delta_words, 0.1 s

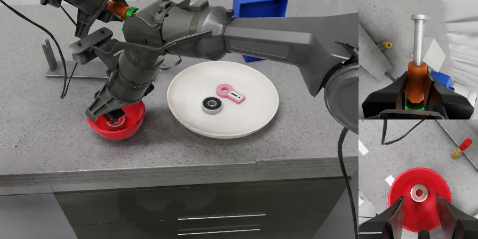R -121 411 435, -39 87 31, 62 0 79, 47. L -130 332 628, 41 70 58, 41 -71 58, 24. Camera 480, -2 72 69, 100 2 0

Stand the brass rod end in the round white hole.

R right 12 up 46 tipaway 1 tipleft 2 open 1 L left 1 down 3 tipaway 0 close 24
